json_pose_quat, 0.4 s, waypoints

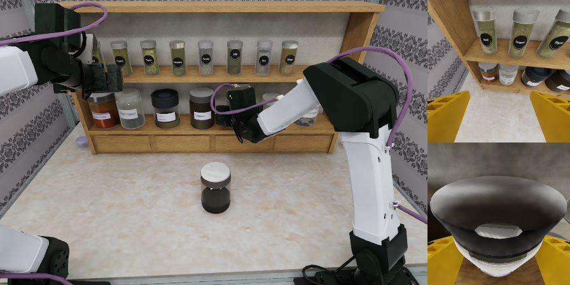R 509 -101 147, 96 -5 -26, -5 -100 2, 93. L 373 283 307, 87 9 -48, 9 -100 -1, 92. Camera -229 12 530, 82 -3 -57, -4 -100 0
{"right": {"position": [0.509, -0.101, 0.147], "rotation": [0.023, 0.793, -0.014, 0.609], "gripper": 0.093}, "left": {"position": [0.373, 0.283, 0.307], "rotation": [0.029, -0.859, -0.038, -0.509], "gripper": 0.092}}

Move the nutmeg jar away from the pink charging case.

{"right": {"position": [0.467, -0.101, 0.165], "rotation": [0.024, 0.793, -0.020, 0.608]}, "left": {"rotation": [0.029, -0.860, -0.038, -0.508], "gripper": 0.093}}
